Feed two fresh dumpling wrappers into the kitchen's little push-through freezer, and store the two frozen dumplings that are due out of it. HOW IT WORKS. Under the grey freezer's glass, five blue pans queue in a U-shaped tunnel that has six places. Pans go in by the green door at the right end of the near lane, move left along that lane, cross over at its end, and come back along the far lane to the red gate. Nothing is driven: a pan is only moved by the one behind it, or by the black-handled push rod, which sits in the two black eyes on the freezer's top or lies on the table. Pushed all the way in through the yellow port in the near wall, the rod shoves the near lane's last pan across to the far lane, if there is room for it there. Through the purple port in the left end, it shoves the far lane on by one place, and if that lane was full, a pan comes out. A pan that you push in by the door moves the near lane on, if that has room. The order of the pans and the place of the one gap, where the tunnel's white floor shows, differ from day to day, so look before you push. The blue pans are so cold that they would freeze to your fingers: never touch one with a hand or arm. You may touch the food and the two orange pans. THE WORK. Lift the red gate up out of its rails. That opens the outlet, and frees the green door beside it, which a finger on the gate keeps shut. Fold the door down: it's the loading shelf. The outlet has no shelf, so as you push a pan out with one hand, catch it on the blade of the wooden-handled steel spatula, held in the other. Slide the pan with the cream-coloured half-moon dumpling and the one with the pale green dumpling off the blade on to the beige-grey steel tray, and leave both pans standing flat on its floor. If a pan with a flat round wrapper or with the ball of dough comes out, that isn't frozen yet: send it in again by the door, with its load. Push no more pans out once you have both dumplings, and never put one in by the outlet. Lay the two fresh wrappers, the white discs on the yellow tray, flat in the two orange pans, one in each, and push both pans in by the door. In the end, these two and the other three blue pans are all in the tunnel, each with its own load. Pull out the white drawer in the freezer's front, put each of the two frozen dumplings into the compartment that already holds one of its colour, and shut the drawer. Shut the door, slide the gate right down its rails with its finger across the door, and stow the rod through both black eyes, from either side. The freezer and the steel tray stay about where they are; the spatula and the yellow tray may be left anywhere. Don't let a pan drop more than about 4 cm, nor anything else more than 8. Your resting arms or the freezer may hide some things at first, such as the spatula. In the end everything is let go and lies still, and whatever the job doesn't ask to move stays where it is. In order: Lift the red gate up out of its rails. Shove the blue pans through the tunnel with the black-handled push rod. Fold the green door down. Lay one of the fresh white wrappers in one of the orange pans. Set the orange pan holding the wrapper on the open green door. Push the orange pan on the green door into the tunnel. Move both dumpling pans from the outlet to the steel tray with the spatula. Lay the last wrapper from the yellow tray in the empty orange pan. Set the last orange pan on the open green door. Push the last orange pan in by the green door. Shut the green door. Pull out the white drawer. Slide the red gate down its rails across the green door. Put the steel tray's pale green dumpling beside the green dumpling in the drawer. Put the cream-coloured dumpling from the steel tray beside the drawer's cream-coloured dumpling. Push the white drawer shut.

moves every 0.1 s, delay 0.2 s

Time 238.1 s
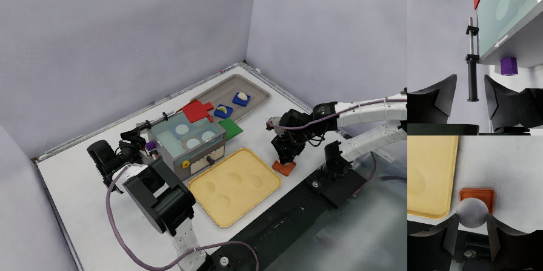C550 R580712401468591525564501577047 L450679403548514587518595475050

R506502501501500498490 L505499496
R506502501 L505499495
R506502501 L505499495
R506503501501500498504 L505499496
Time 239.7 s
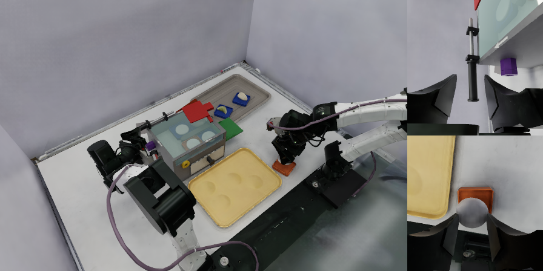C550 R581713402470592526564500577047 L450679402548514587518595475050

R501500500 L503499497
L503500498
R501501500500500500504 L503500498
R501505500500499501500 L503500498
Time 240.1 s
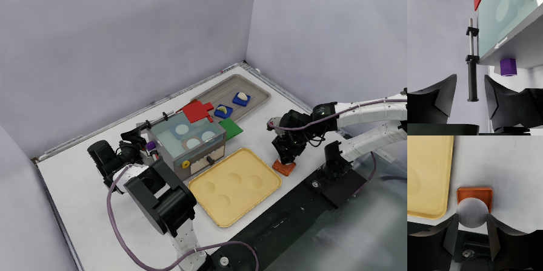C550 R582713402470592526564499577047 L450679402548514587518595475050

R501509500500498502490 L503500498
R503515500500498502490 L502500498
R500516500500497503504 L503500498
R497511501500498504500 L502500498
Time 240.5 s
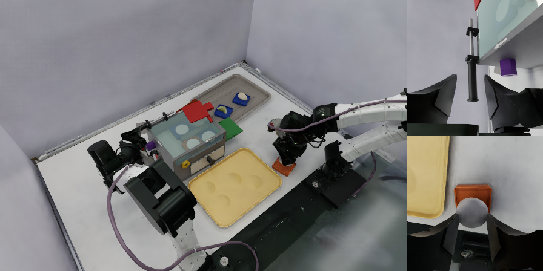C550 R584715401472592526564498577047 L450679402548514587518595475050

R494510501500498504490 L503500498
R492508501500499504490 L502500498
R492509501500499504504 L502500498
R493509500500499503500 L502500498
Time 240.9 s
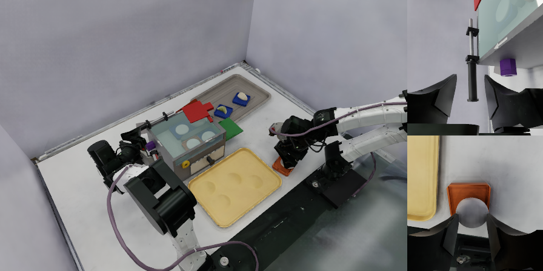C550 R586719401472593526564498577047 L450679402548514587519595475050

R492506501500499503490 L503500498
R492506501500500503490 L503500498
R492507501500500503504 L502500498
R494504500500500503500 L501500498
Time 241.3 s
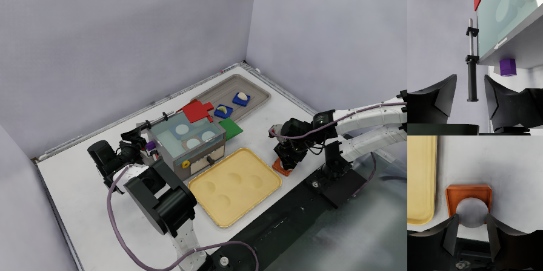C550 R586722401472592526564498577047 L450679402548514587519595475050

R494500500500500503490 L502500499
R495498500500500503490 L502500499
R495498501500500503504 L502500499
R495499501
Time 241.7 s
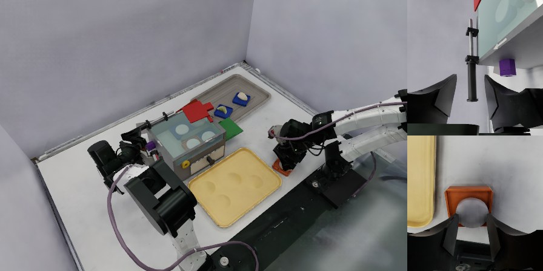C550 R585723401472592526564498577047 L450679402548514587519595475050

R496499500500500502490 L502499499
R495499500 L502499499
R495499500 L502500499
R495499501500500502504
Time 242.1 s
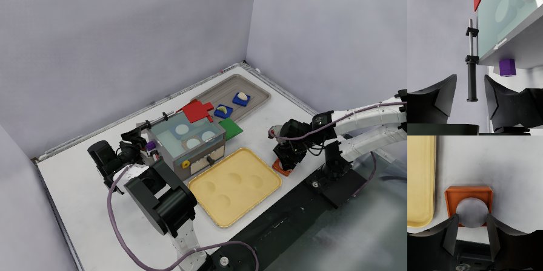C550 R585723401472592526564498577047 L450679402548514587519595475050

R495499501
R495499501500500503490
R495498500
R495499500500500503504
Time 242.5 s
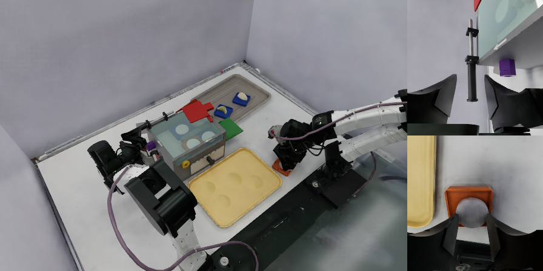C550 R585723401472592526564498577047 L451679402548514587519595475050

R495499500
R495499500500500502490
R494499500500500503490
R492499501500500504490
